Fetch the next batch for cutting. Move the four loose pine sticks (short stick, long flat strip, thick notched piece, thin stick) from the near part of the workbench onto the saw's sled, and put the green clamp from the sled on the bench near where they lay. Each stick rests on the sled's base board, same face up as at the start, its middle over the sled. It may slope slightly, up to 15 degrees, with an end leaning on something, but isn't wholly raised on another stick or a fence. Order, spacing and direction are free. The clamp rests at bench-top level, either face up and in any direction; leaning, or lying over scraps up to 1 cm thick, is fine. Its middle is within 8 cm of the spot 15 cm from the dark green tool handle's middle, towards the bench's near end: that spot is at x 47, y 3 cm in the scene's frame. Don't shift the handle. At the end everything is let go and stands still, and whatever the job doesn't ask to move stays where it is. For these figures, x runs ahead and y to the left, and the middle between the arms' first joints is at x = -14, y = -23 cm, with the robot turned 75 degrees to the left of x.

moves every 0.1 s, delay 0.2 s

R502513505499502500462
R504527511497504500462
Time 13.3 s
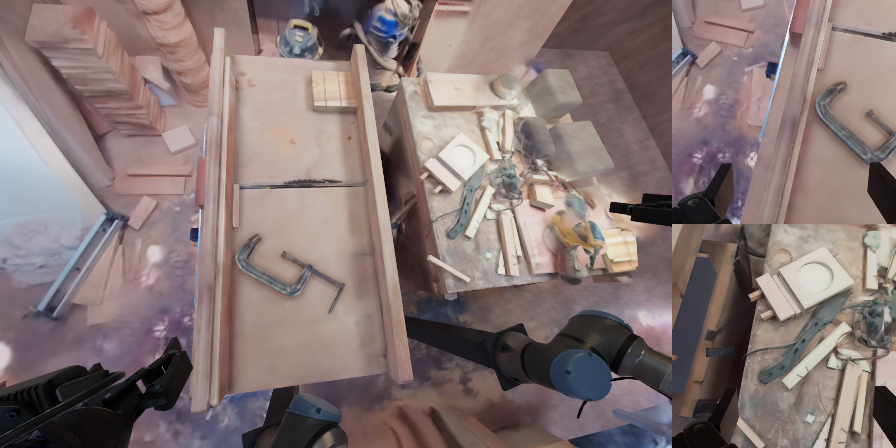C572 R664600295488587548597500526088 L444603229485588544595501531088

R507547519494508501464
R509555523493511501482
R511564525491514502500
R511565526490515502500
R511567526489517502500
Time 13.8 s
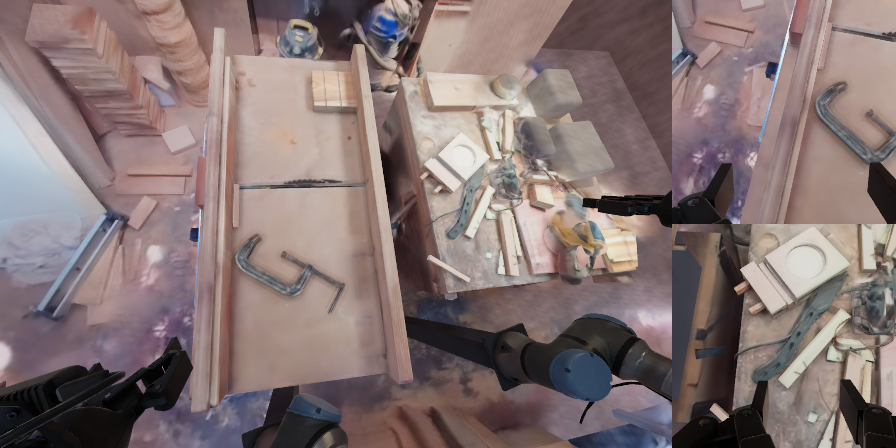C572 R667619303492590542599502513050 L444603229485588544595501531088

R510567527489517501500
R510567526488518502500
R510568526487518502500
R511568525487519502500
R510568525488518502500
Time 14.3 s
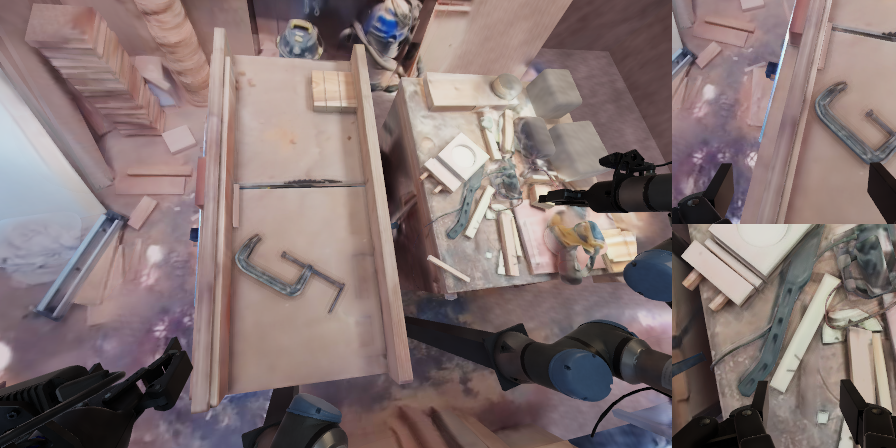C572 R672649315499596526599506485050 L444603229485588544595501531088

R509566525489518502500
R509567523489517502500
R508567522490516501500
R508568520491515502500
R505564516492512501500
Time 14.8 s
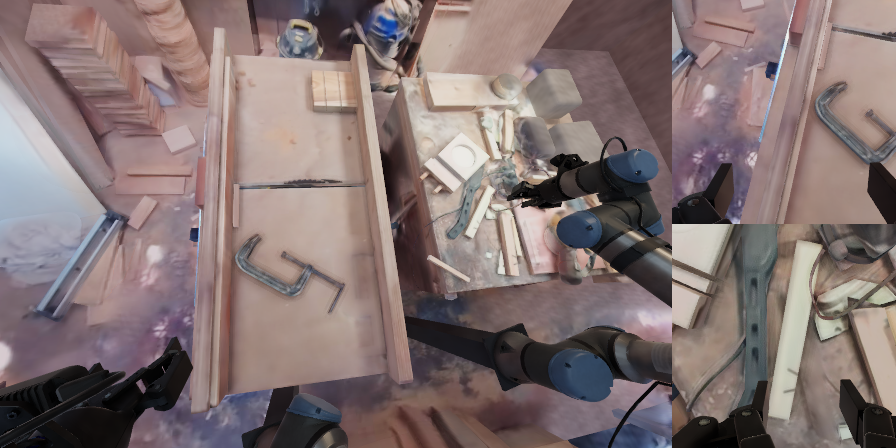C572 R677680325501600508591503458050 L444603229485588544595501531088

R505559512493510501500
R502545507496505500500
R501535504499503501500
R499518501
R500509499
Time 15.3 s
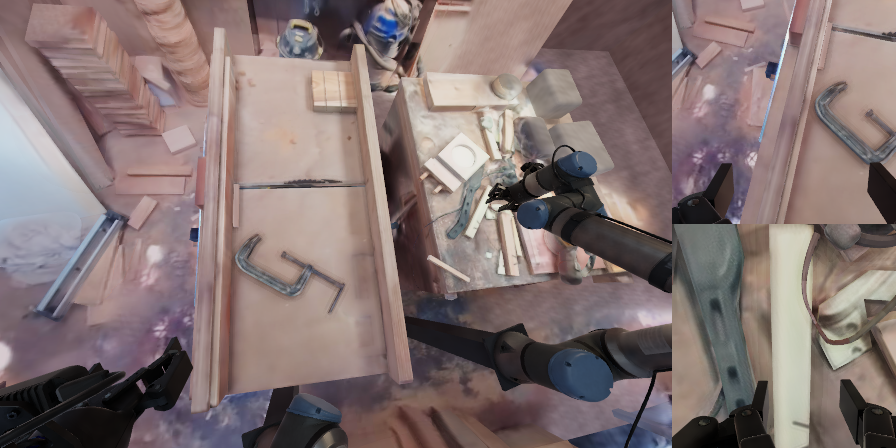C572 R678704330500600500584500446050 L444603229485588544595501531088

hold
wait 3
R499507502
R497514503
R497521503
R498522502
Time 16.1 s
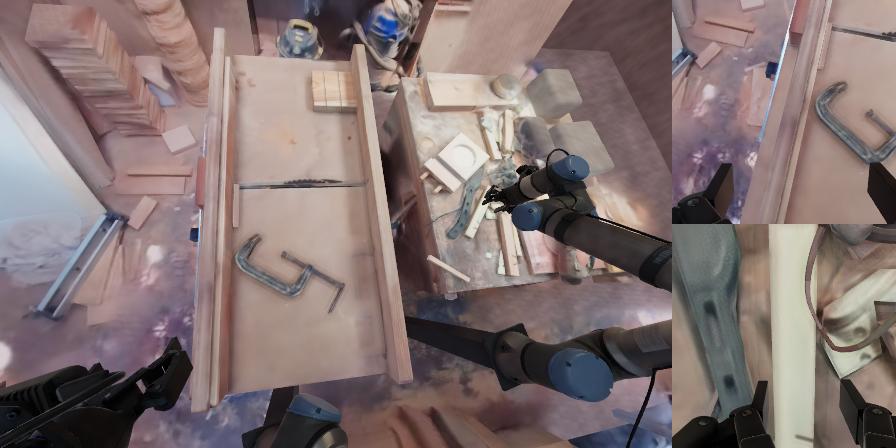C572 R678709331500600500584500446050 L444603229485588544595501531088

R500519500
R500514500
R500508500
R500505500
R500502500500500499460
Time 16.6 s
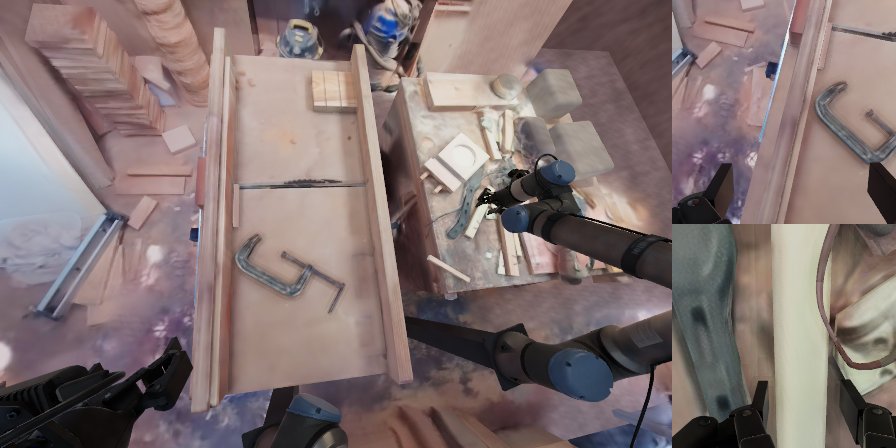C572 R678715331500600500584500446050 L444603229485588544595501531088

R500500500500500499460
R500500500500500499460
R500500500500500500465
R499500498500499500465
R498499497500499500465
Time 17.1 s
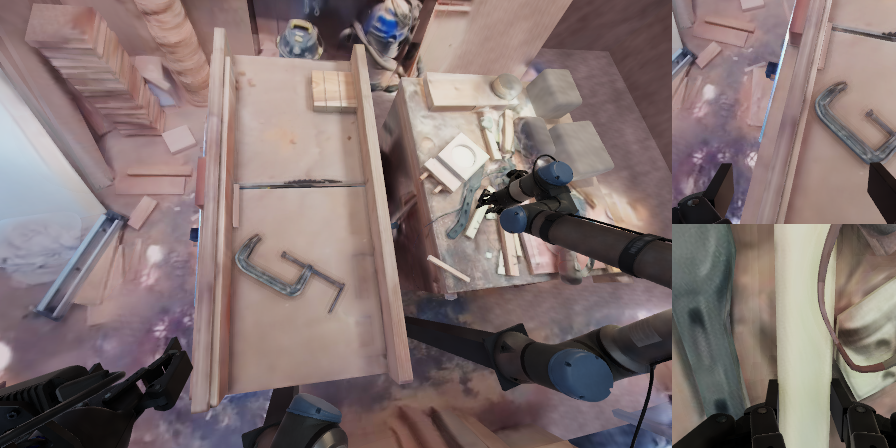C572 R678716331500600500584500446035 L444603229485588544595501531088

R494499491500496500490
R492499488500494500490
R489499484500491500490
R488499483500491500490
R487499482500492500490
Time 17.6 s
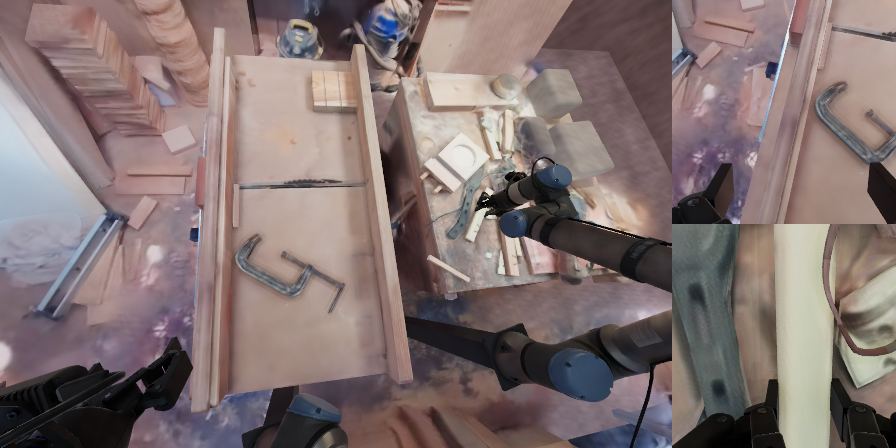C572 R675716327500600500587500451035 L444603229485588544595501531088

R488498483500493500490
R491493486500496500490
R492488489
R494480492
R494474494
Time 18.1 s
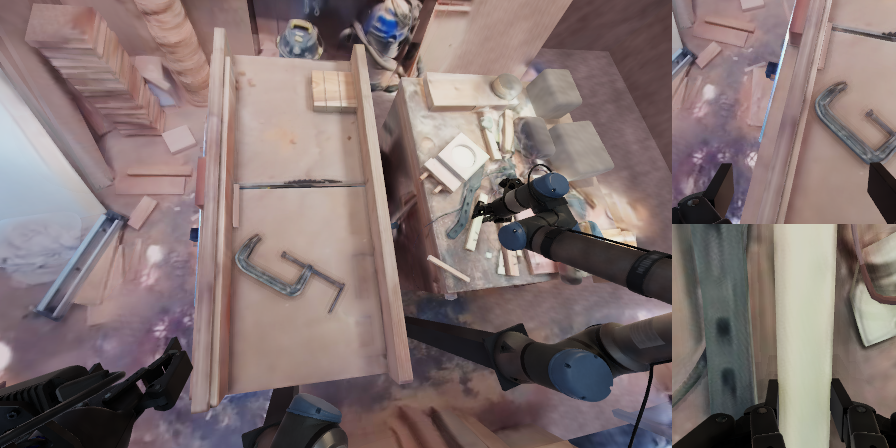C572 R670713319501600499591499460035 L444603229485588544595501531088

R496467496
R497464497
R498474499
R498488500
R499498501
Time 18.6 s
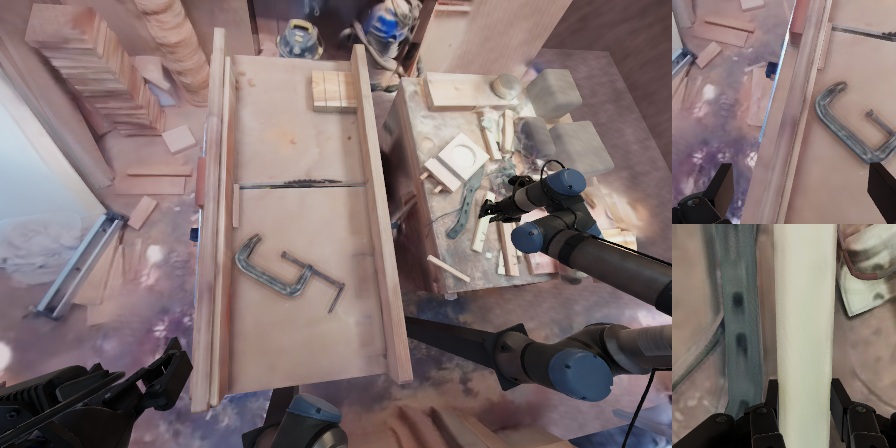C572 R669701317501600499591499460035 L444603229485588544595501531088

R499499501
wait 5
R484491500
R469482498500499501490
R450472496500496500490
R444469495500494500490
R436468495500493500490
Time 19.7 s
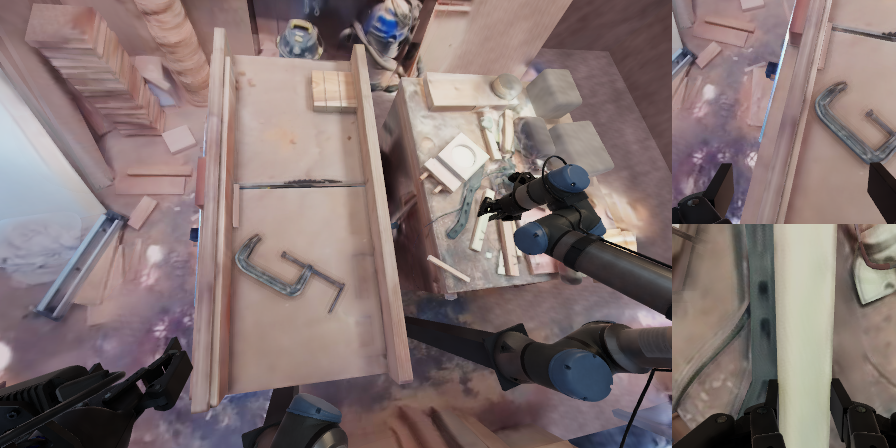C572 R660696317500600499592500461035 L444603229485588544595501531088

R434469495500493500490
R431472494500491500490
R430474494500490500490
R429477494500490500490
R428479495500490500490
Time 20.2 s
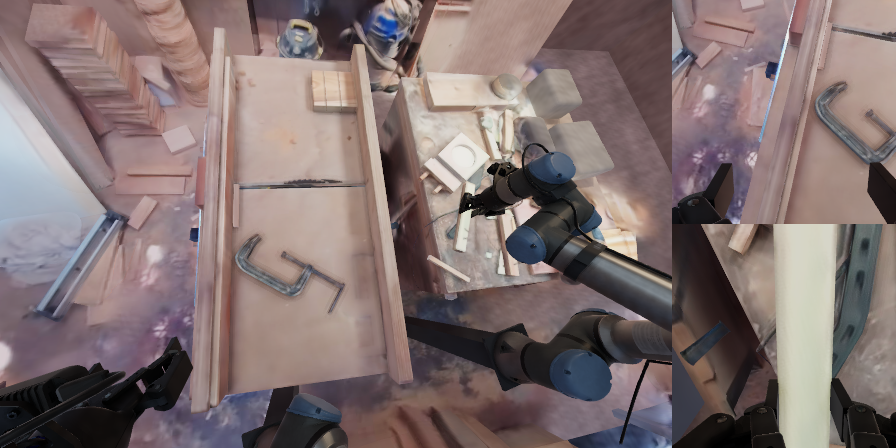C572 R630682314500600500596500473035 L444603229485588544595501531088

R427484494500490500490
R427486494500490500490
R427490493500490500490
R426491494500490499490
R426495494500490499490
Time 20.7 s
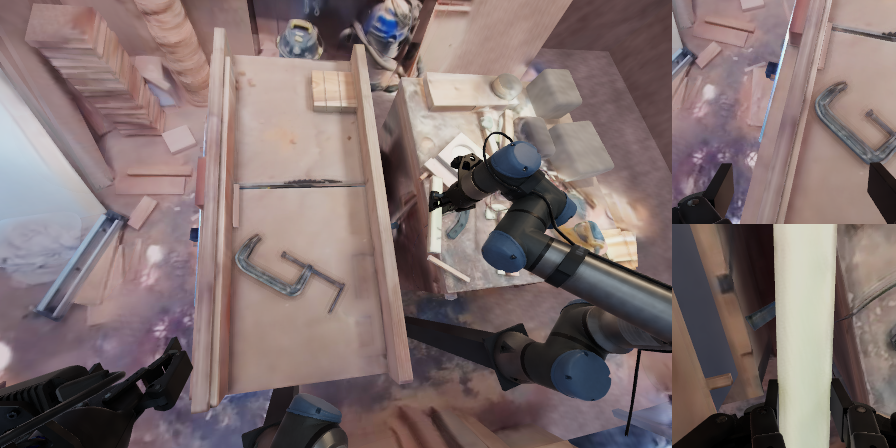C572 R593673312499600500600501490035 L444603229485588544595501531088

R425497494500490499490
R426500493500491500490
R426501494500492500490
R426504494500494500490
R426505494499494499490
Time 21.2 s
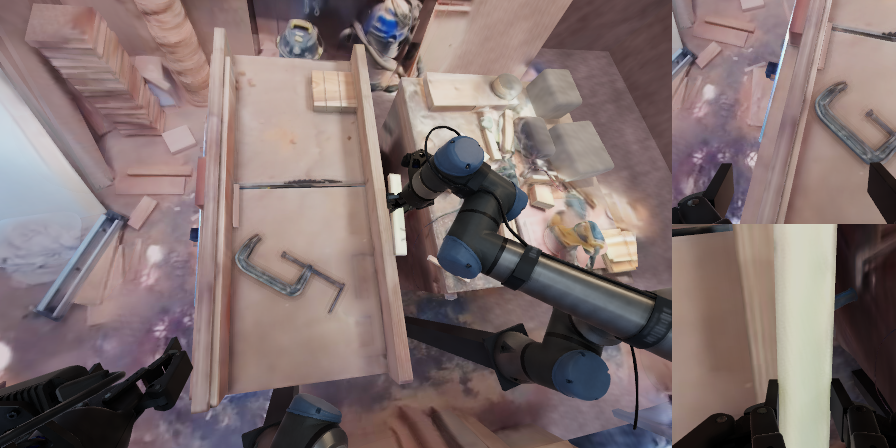C572 R563671310499600501600501504035 L444603229485588544595501531088

R426511493499497499490
R427516494
R433531494
R439541495
R459552496
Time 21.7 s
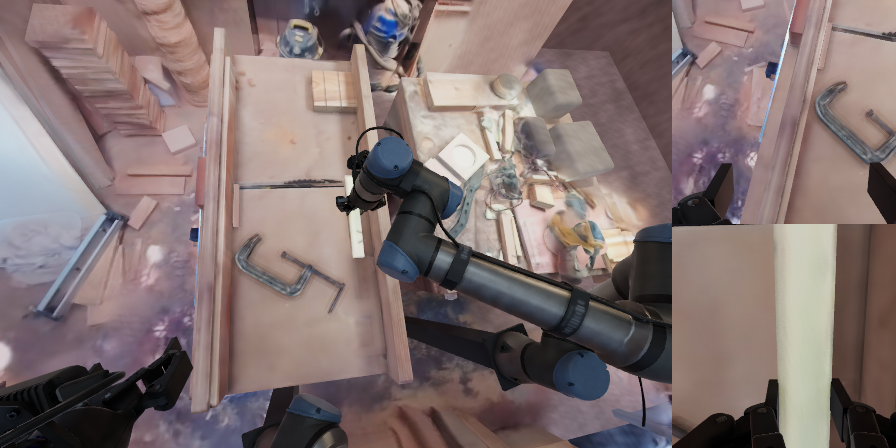C572 R529676307499600500600501508035 L444603229485588544595501531088

R473555498
R491551499
R497546499
R502533499
R502525500
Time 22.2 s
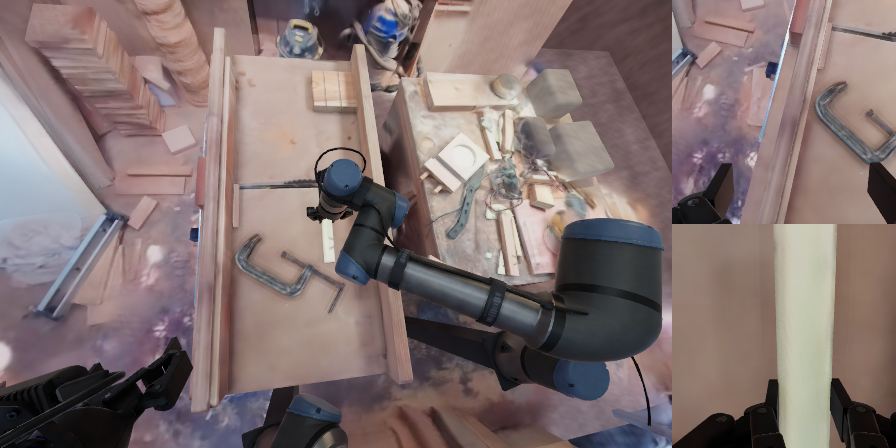C572 R517697306499600500600501508035 L444603229485588544595501531088

R502513500
R502508500
R502504499
R502503500
R502503500
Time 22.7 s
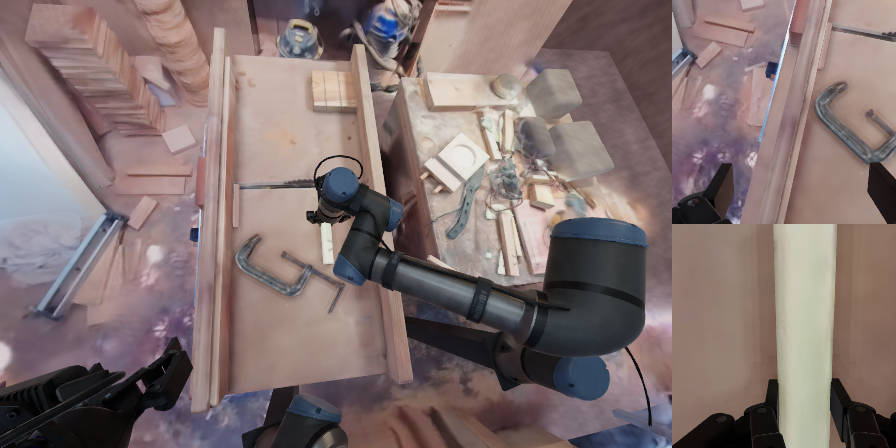C572 R517703306500600500600500508035 L444603229485588544595501531088

R501502500
hold
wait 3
R500501500500500500518
R500501500500500500518
R500500500500500500518
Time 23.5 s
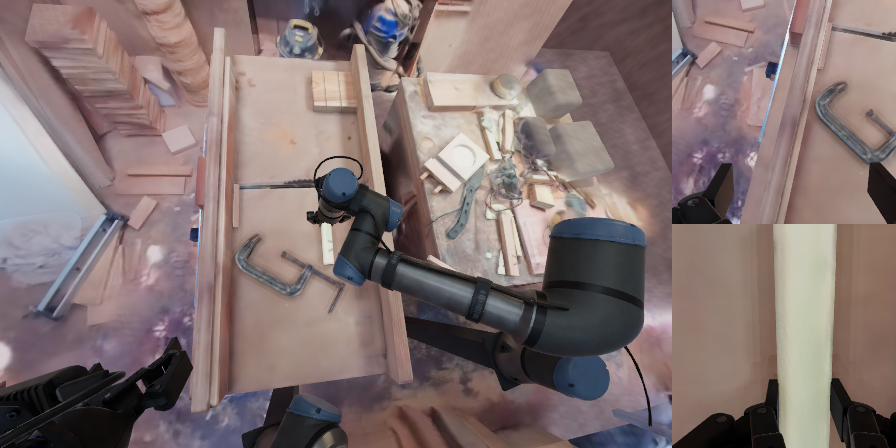C572 R518703306500600500600500508039 L444603229485588544595501531088

R500499500500500500510
R500489500
R500480500
R504459500
R508447500
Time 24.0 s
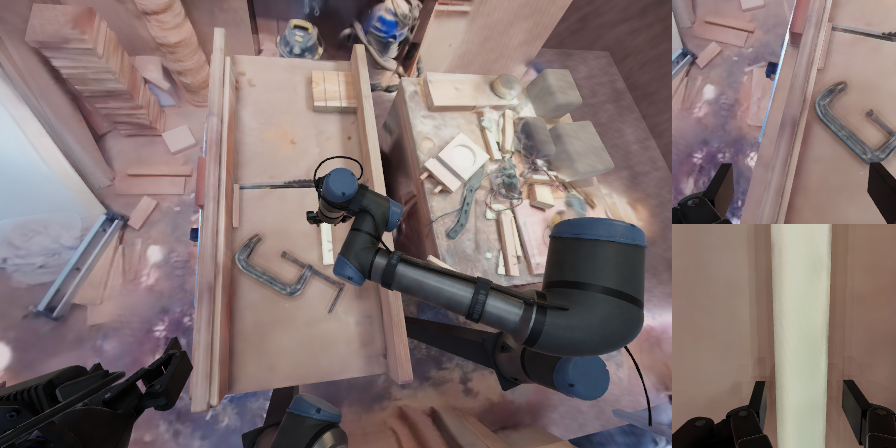C572 R518701306501600499600499508053 L444603229485588544595501531088

R527440497501500501506
R542444494501500501506
R561457491501501501506
R567469491
R574483491
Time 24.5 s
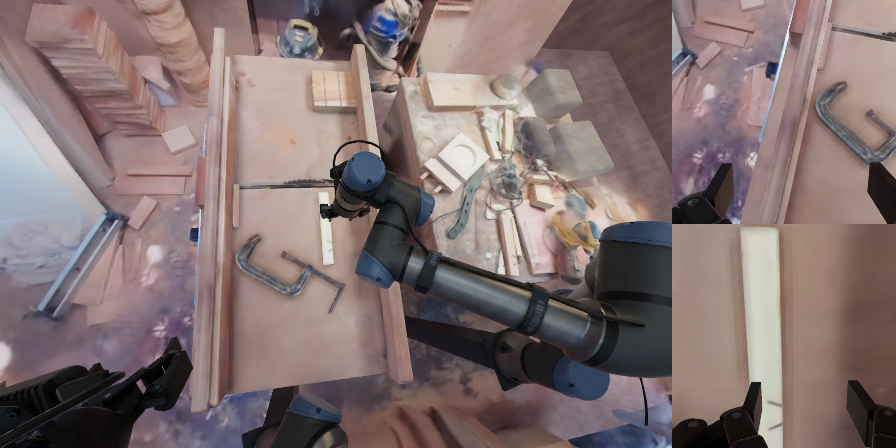C572 R532679304500600500600500508059 L444603229485588544595501531088

R575489491500501500500
R575495490
R574498490500502500500
R575500490
R575501490500502501500
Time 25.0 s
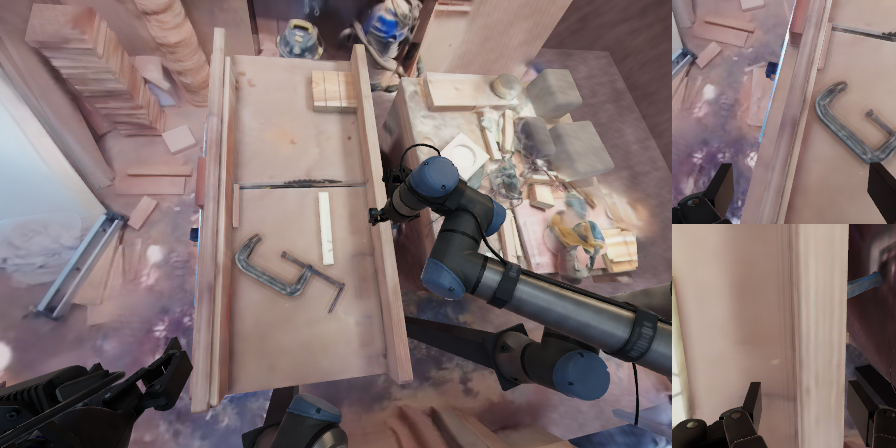C572 R565675299501600500600499506059 L444603229485588544595501531088

R575502490
R575503490500502501500
R575505490500502500500
R575505489
R574507489501502500500
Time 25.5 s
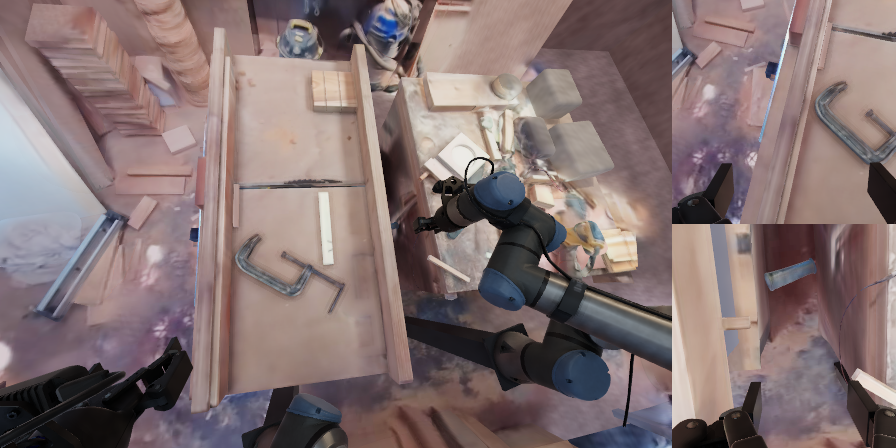C572 R603678294500600500600500502059 L444603229485588544595501531088

R574508490501502501500
R574510491
R574510491500502501500
R574510490
R574510490500502500500
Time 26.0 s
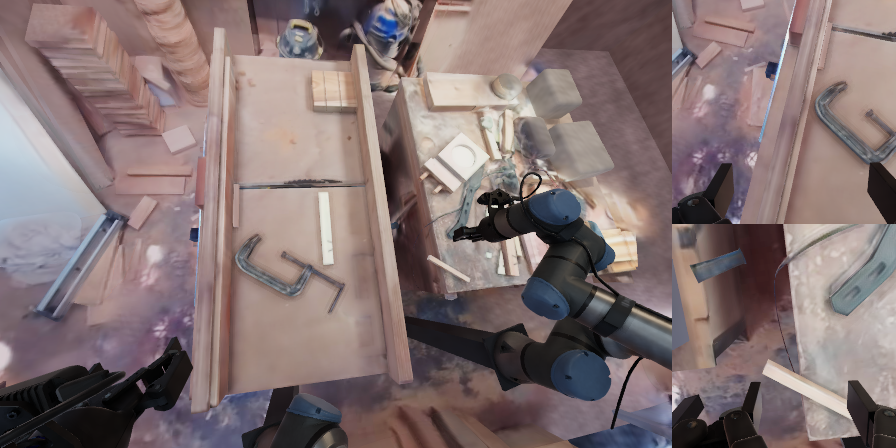C572 R634682290500600500600500500059 L444603229485588544595501531088

R574510490500502500500
R574511490
R575511490501502500500
R574512490
R573517490500502500500
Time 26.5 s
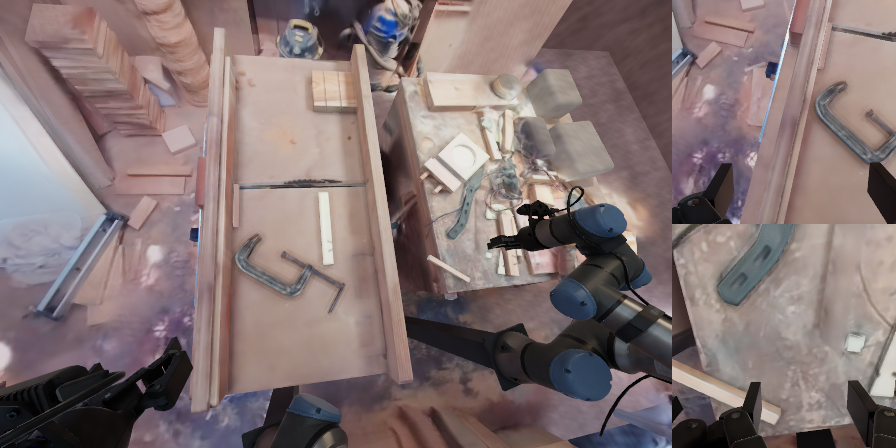C572 R667687285500600500600500497059 L444603229485588544595501531088

R572522490
R561532491
R549538493500501500500
R527539496
R513534499
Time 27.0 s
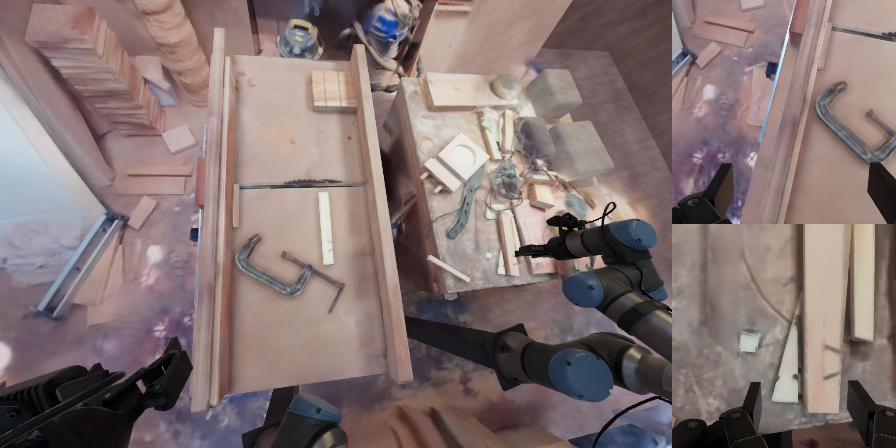C572 R697698281500600500600500495059 L444603229485588544595501531088

R501519500
R500508500
hold
hold
hold
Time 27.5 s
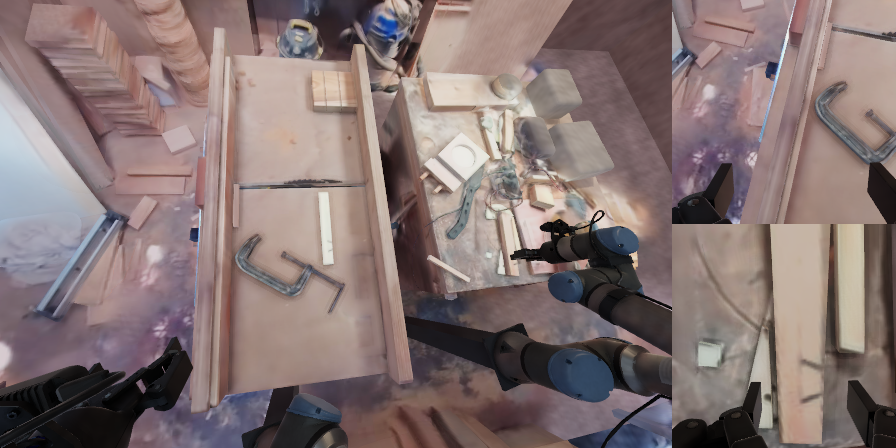C572 R700707280500600500600500494059 L444603229485588544595501531088

R500506501
R499512501
R500518501
R500519500
R500516500
R500512499
R500507500
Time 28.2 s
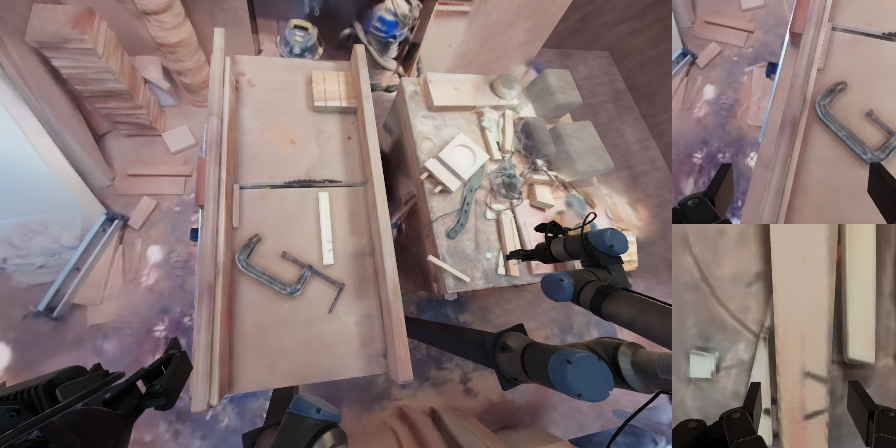C572 R700713281500600500600500494059 L444603229485588544595501531088

R500504500
R500502500501500500460
R500500500501500500460
R500500500500500500460
R500499500500500500461
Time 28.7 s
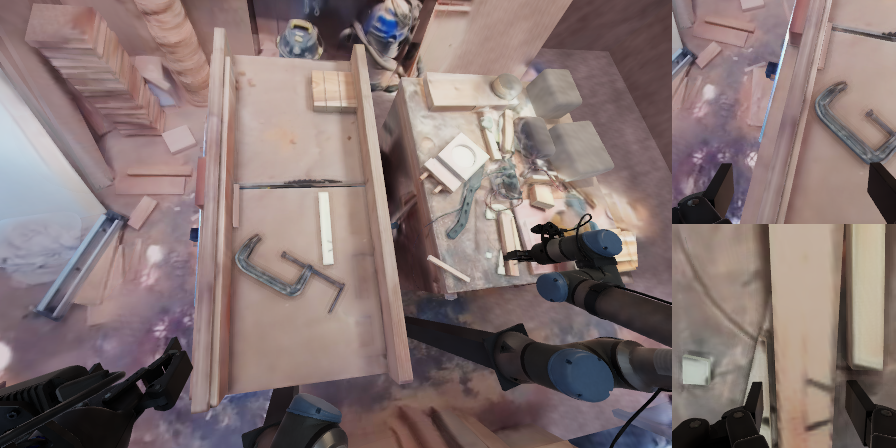C572 R700715281500600500600500494039 L444603229485588544595501531088

R500494498500500500462
R500490495500500501462
R499480492500500500462
R499475491
R499466495
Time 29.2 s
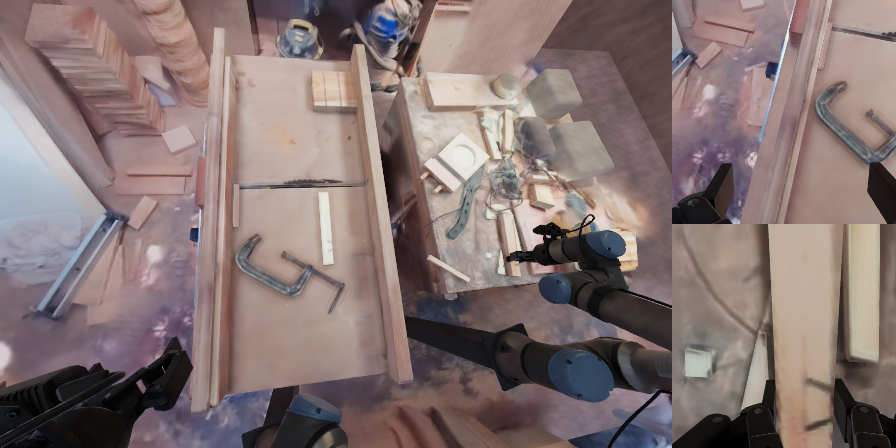C572 R700712279500600500600500494039 L444603229485588544595501531088

R500464497
R500474502
R500488501
hold
hold
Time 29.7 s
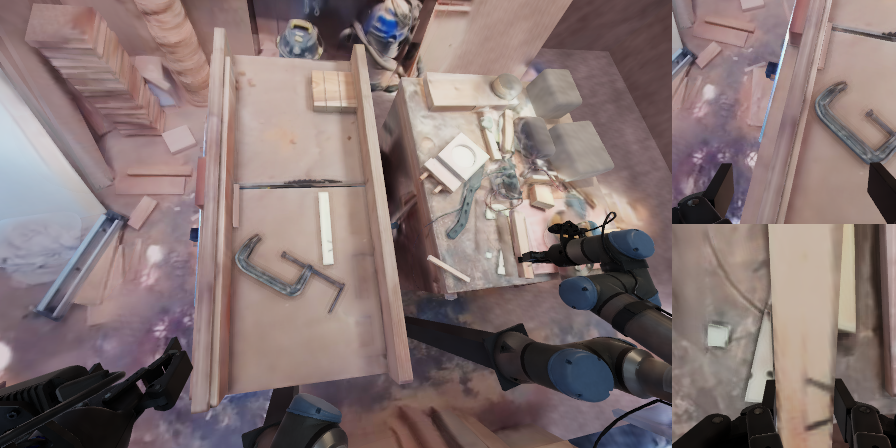C572 R700700278500600500600500494039 L444603229485588544595501531088

hold
R490485496500499501490
R480470492500497501490
R465455486500493500490
R458452483500489500490
R448452479501485500490
R444455478501483500490
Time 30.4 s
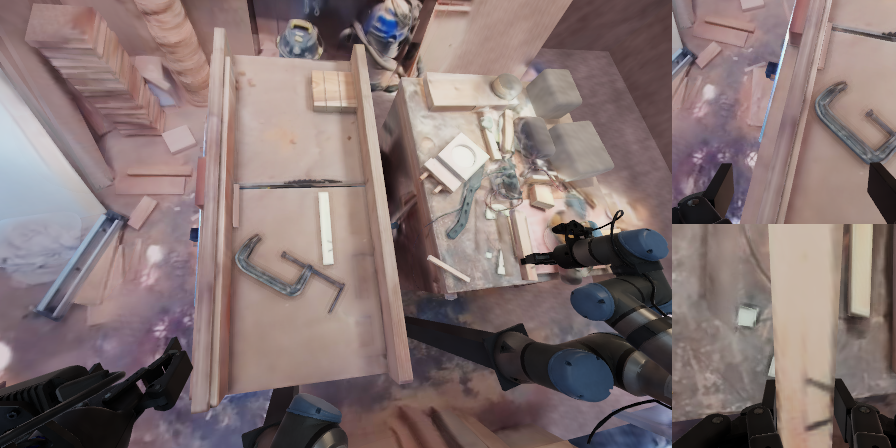C572 R690687273500600500600500501039 L444603229485588544595501531088

R438462475500481500490
R436467474500481500490
R433475471500479500490
R431479471500479500490
R430486471500477500490
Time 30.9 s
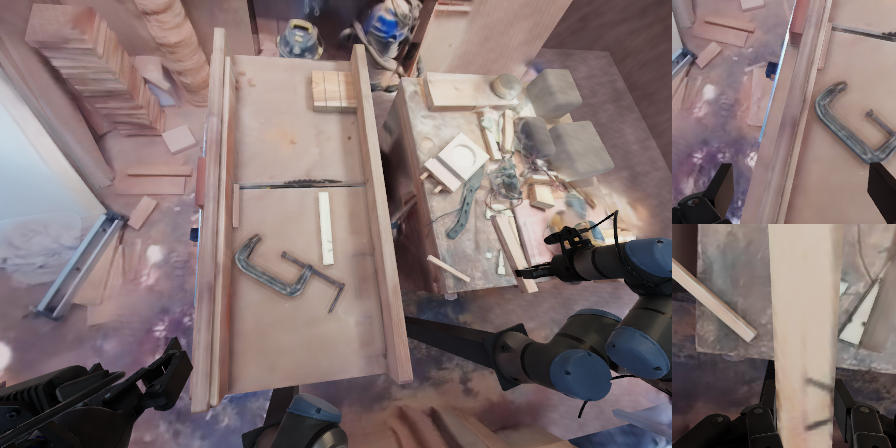C572 R662671262500600500595500530039 L444603229485588544595501531088

R429490471500478500490
R429495469500477500490
R429497470500477500490
R429499470500477500490
R429500470500477500490
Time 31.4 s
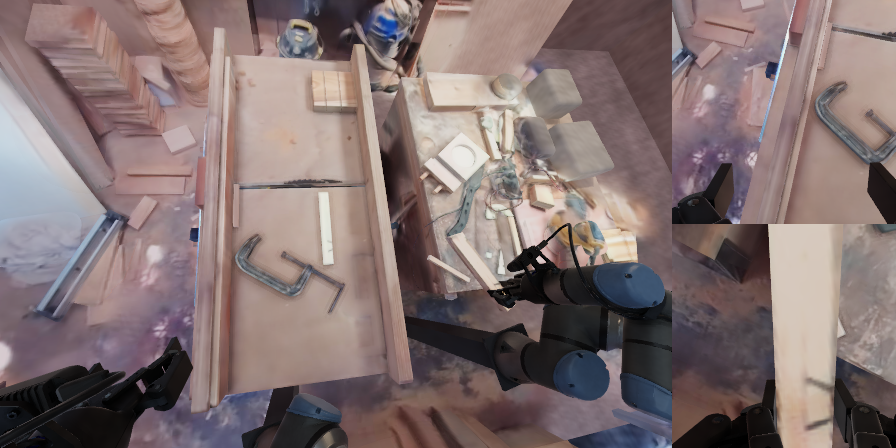C572 R631666249500600500579500562039 L444603229485588544595501531088

R429500470500478500490
R429500470500478500490
R428500470500479500490
R429500469500480500490
R428500469500481500490
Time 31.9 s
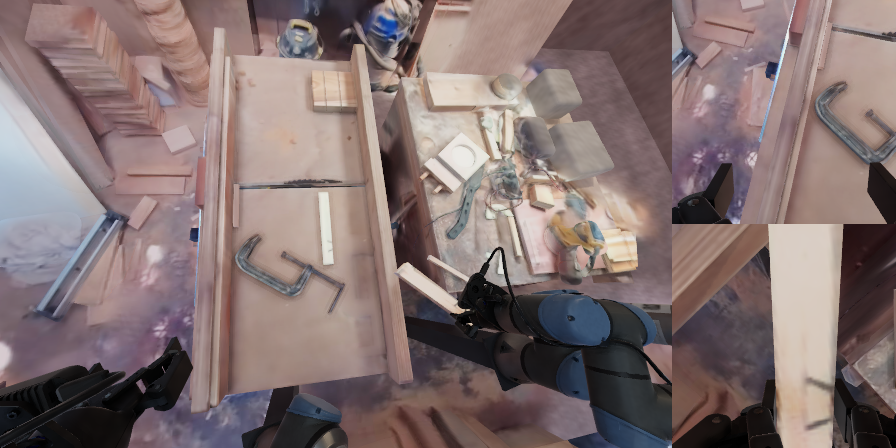C572 R598666235500600500553500585039 L444603229485588544595501531088

R429500470500483500490
R428501470500485500490
R429501470500487500490
R430507470500492500490
R432512471500497500490
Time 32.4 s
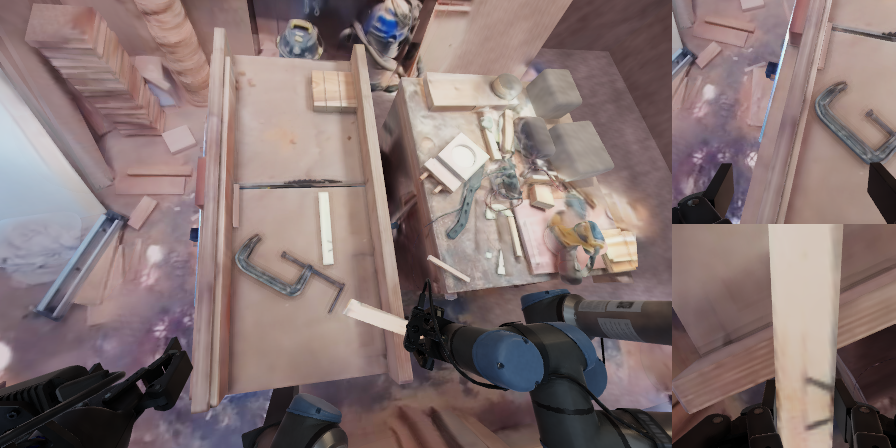C572 R566666222500600500530500596039 L444603229485588544595501531088

R449536478
R463556484
R484568493
R492566496
R500554499
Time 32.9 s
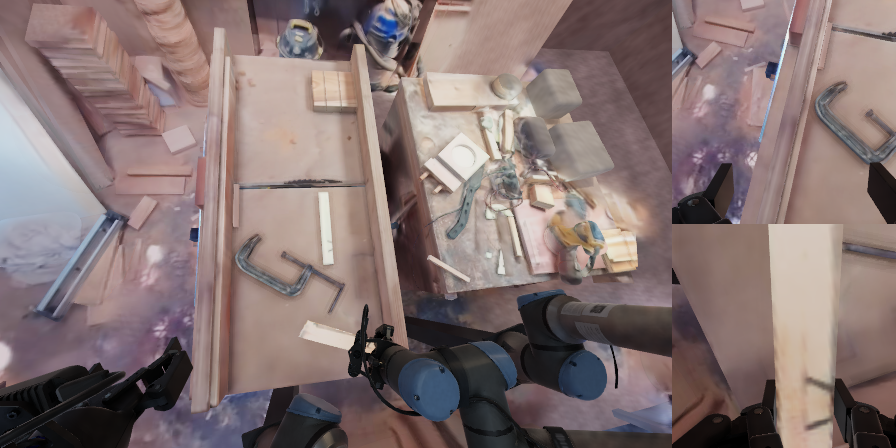C572 R544686213499600500527500596039 L444603229485588544595501531088

R500546500
R501531500
R501523500
R501511500
R501505500
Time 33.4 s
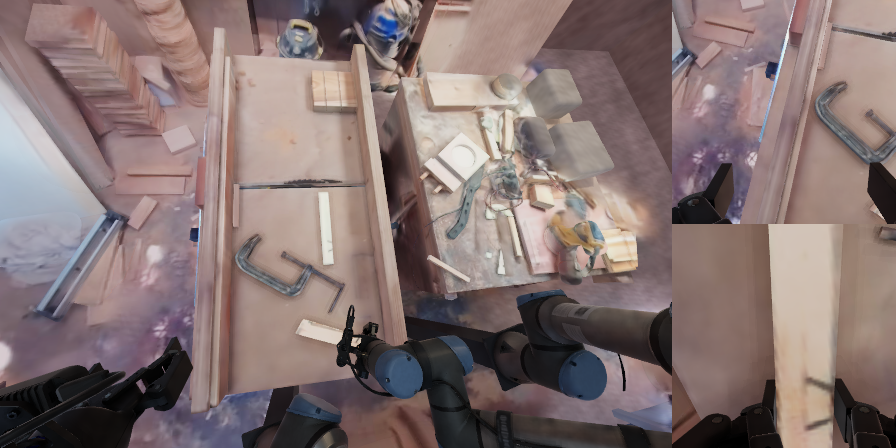C572 R544702212499600500527500596039 L444603229485588544595501531088

hold
hold
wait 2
R501501500500500500518
R500501500500500500518
R500500500500500500518
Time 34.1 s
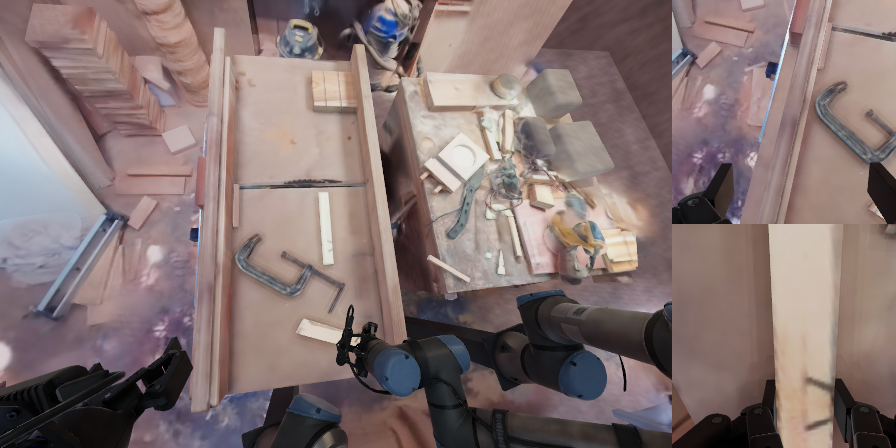C572 R544702212500600500527500596039 L444603229485588544595501531088

R500500500500500500510
R500490500
R499480500
R501460502
R504449503
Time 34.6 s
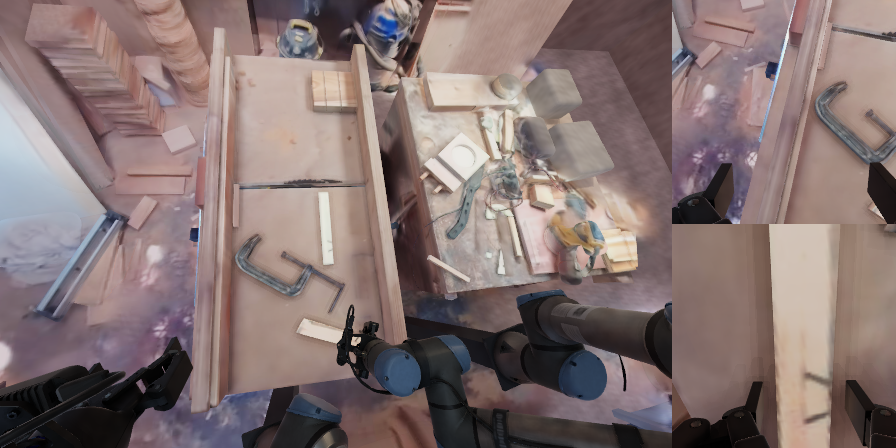C572 R545700213500600500527500596056 L444603229485588544595501531088

R518440512500500500480
R530441520500501500480
R547457532500502500482
R557474537500503500500
R564492541500504500500
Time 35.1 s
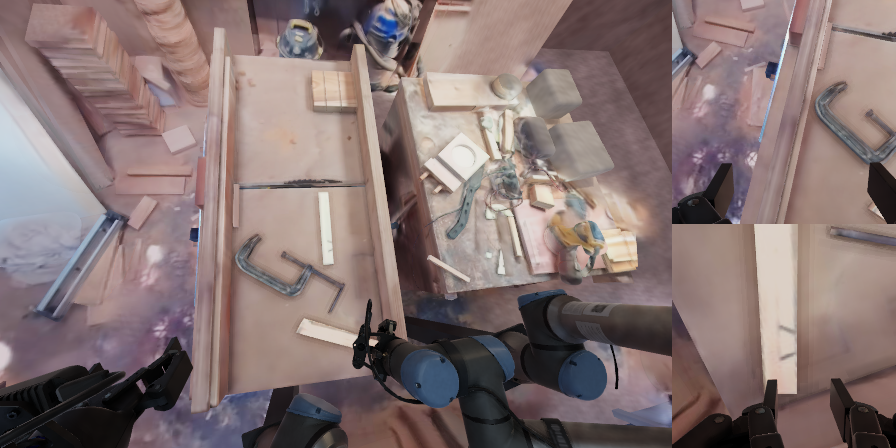C572 R554676219500600500528500596036 L444603229485588544595501531088

R564497541500505500500
R564503542500505500500
R564505542500505500500
R564509542500505500500
R564512541500506500500
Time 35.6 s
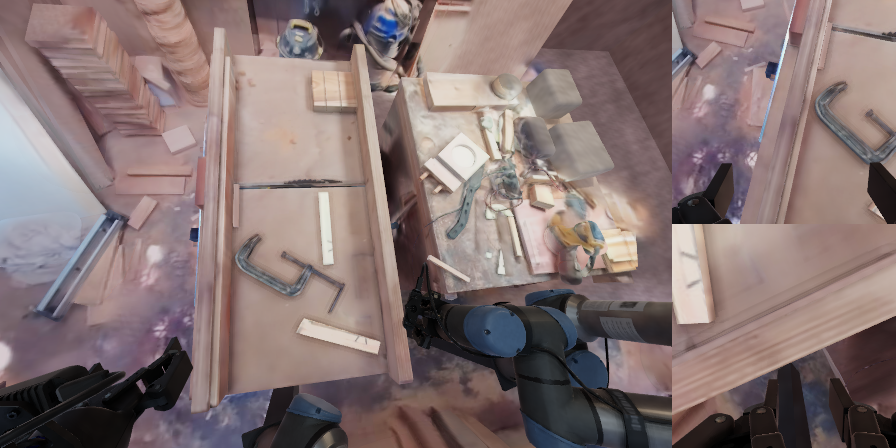C572 R582675237500600500535500594036 L444603229485588544595501531088

R562515540500506501500
R562518540500506500500
R561523540500505500500
R560527539500505500500
R557534537500505500500
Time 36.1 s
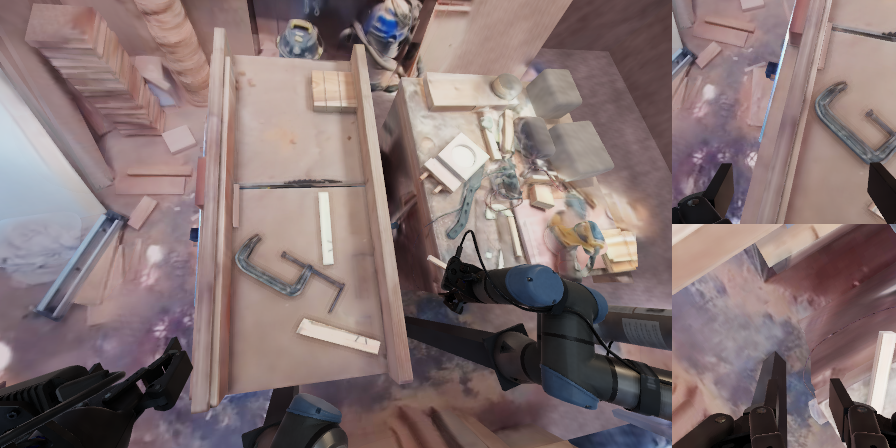C572 R611682255500600500543500590036 L444603229485588544595501531088

R555538535500505500500
R545546528500504500500
R536549522
R520544511
R510536505
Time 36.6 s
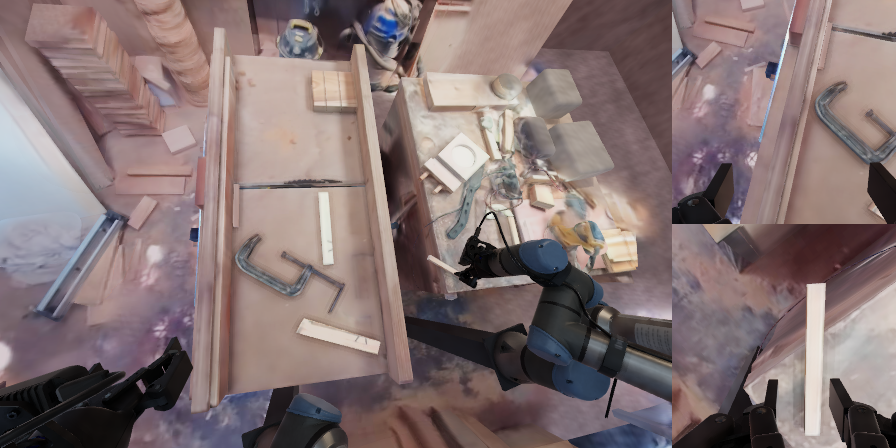C572 R633700270500600501549500587036 L444603229485588544595501531088

R502519501
R501509500
hold
hold
hold
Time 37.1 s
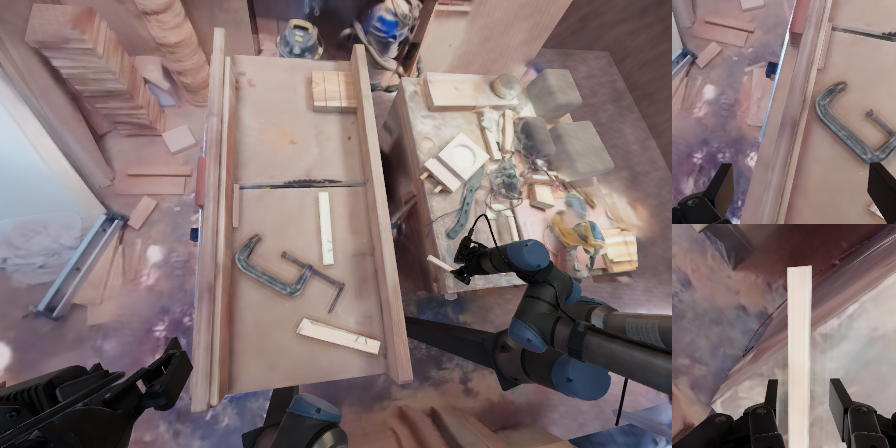C572 R635709271500600500549500587036 L444603229485588544595501531088

hold
R500506500500501500500
R499512500
R499518500
R499518499
R500515499
R500512499
R501507500
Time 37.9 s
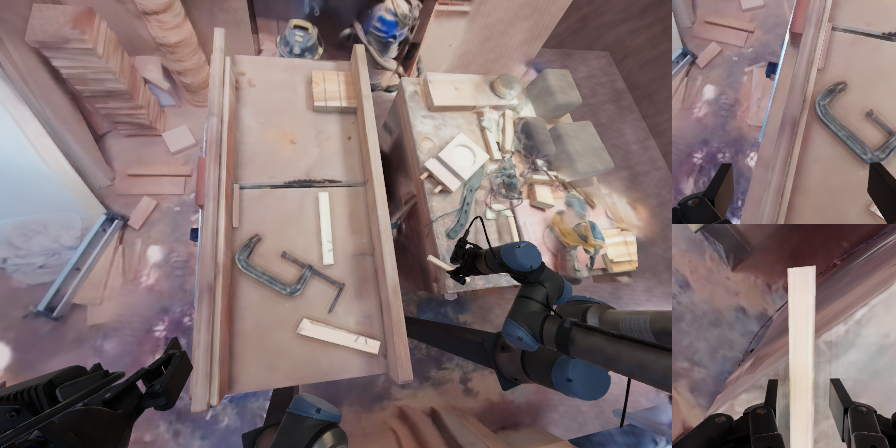C572 R635716271500600500550500587036 L444603229485588544595501531088

R501505500
R501501500500500500464
R500500500500500500464
R500499500500500500466
R500499500500500499483
